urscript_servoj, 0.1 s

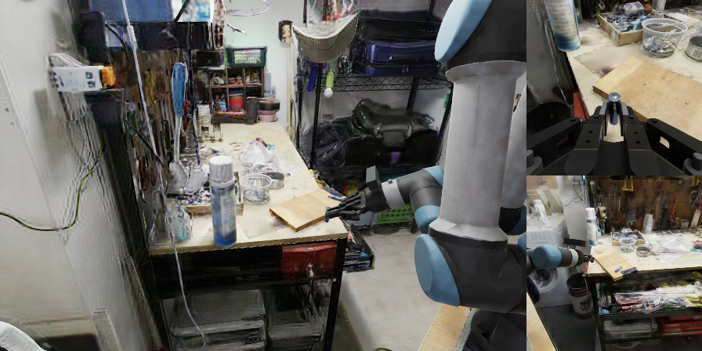R joints -236 -69 154 -187 -31 -76, 462 -64 68, 77 40 -50, 46 -89 1, 13. Camera 72 615 560, 64 -63 -44, -71 -71 -1
servoj([-4.1157, -1.1986, 2.6818, -3.2640, -0.5352, -1.3343])
rq_move(217)

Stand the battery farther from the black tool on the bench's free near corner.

servoj([-4.1152, -1.1695, 2.6814, -3.2818, -0.5320, -1.3434])
rq_move(255)
